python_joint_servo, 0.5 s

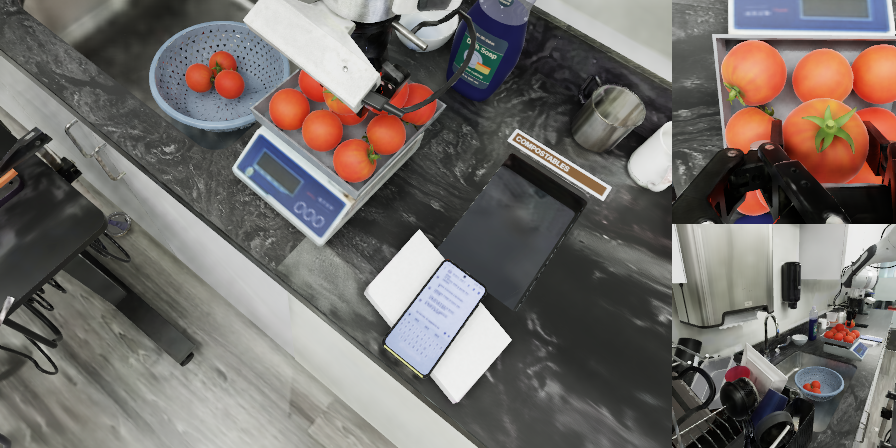R joints -38 33 -12 -92 14 123 -55, 473 -496 186, 5 7 -100, 3 100 7, 58. Camera 135 -717 672, 35 22 -91, 63 -78 6
arm.servo_j([-0.657, 0.582, -0.216, -1.605, 0.242, 2.143, -0.963])
arm.gripper.move(0.058)

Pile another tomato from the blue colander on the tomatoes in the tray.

arm.servo_j([-0.680, 0.681, -0.214, -1.515, 0.259, 2.147, -0.977])
arm.gripper.move(0.018)
